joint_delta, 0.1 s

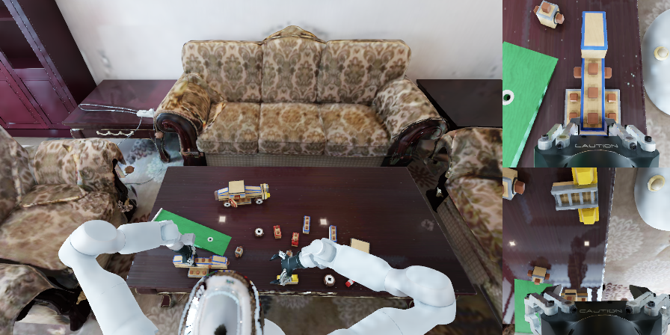R joints 28 28 -89 103 -131 3 36, 390 -97 130, 1 71 -71, -100 1 0, 100. L joints -51 -49 126 -88 -55 4 34, 456 256 56, 0 -26 -97, -100 1 -1, 31. Camera -81 -59 1262, 70 4 -71, 3 -100 -3

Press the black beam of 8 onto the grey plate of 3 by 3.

R500500500500500500500501 L501502500497499500498469
